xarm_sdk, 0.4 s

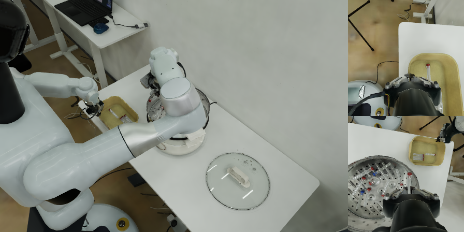R 538 90 259, 12 33 -93, -3 94 33, 10. L 336 350 48, 15 25 -96, 99 -2 15, 4. Camera 6 -626 1153, 43 49 -76, 75 -67 0
right.set_servo_cartesian([538.1, 89.6, 259.4, 160.4, 7.1, 179.1])
right.set_gripper_position(92)
left.set_servo_cartesian([335.6, 349.8, 47.5, 171.3, -14.7, 91.1])
left.set_gripper_position(34)

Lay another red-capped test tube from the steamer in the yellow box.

right.set_servo_cartesian([495.1, 184.3, 248.4, 152.0, -8.8, 153.6])
right.set_gripper_position(0)
left.set_servo_cartesian([335.6, 349.8, 47.6, 171.4, -14.6, 91.0])
left.set_gripper_position(0)
